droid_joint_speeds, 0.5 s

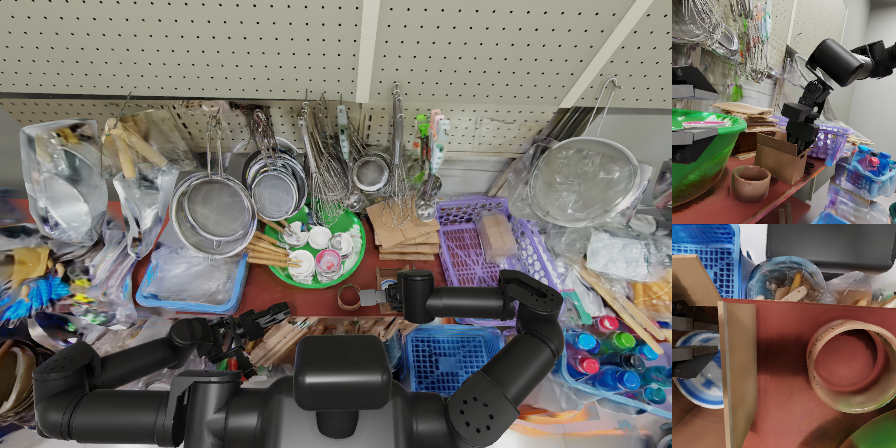R joints -83 -52 108 -134 -30 73 24, 349 -186 54, 19 1 -98, 98 11 19, 14. L joints -14 92 -65 -128 -39 -13 38, 270 155 188, 48 -88 -3, -16 -5 -99, 27. Camera 7 10 1172, 49 0 -87, 2 -100 1

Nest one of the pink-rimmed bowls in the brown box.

[-0.30, -0.07, -0.14, -0.27, -0.15, 0.18, 0.23, 0.88, 0.00, 0.00, 0.00, 0.00, 0.00, 0.00, 0.00, 0.76]
